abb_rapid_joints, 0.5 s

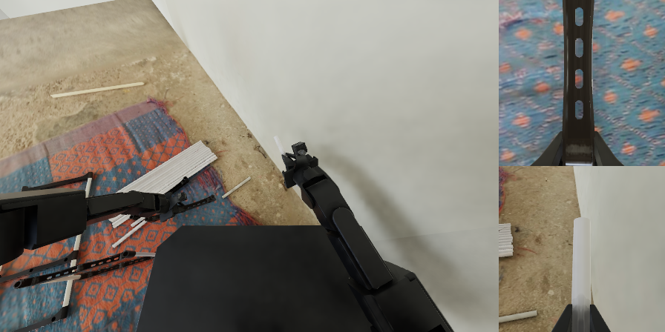R joints 8 13 22 -114 0 0 34, 492 -93 346, 87 32 -37, 40 -91 15, 11. L joints 33 -48 -93 62 30 -22 2, 401 320 69, 15 -41 -90, -94 -34 -1, 19. Torso joints 317. Base. Camera 217 24 771, 49 0 -87, 0 -100 0
T_ROB_R: MoveAbsJ [7.9,13.0,22.0,-113.9,-0.3,-0.4,33.7], vmax, fine, tool0;
T_ROB_R: g_MoveTo 11.4;
T_ROB_L: MoveAbsJ [32.7,-48.3,-93.5,61.8,30.2,-21.6,1.6], vmax, fine, tool0;
T_ROB_L: g_MoveTo 19.1;
Set_torso [317.2];
Set_base [0.0,0.0,0.0];

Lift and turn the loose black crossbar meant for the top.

T_ROB_R: g_MoveTo 0.0;
T_ROB_L: MoveAbsJ [31.5,-43.9,-94.2,53.3,28.9,-22.2,6.1], vmax, fine, tool0;
T_ROB_L: g_MoveTo 0.0;
Set_base [0.0,0.1,0.0];
